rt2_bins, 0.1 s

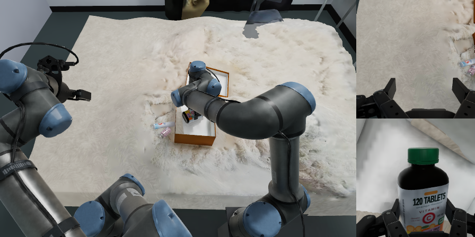R 565 -88 58, -22 4 -97, -87 -45 18, 68. L 377 362 436, 50 0 -87, -1 -100 0, 87. Camera -107 -28 1022, 56 2 -83, 1 -100 -2

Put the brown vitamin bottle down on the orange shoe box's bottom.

0 128 128 125 128 128 128 169 128 128 128 128 128 128 2
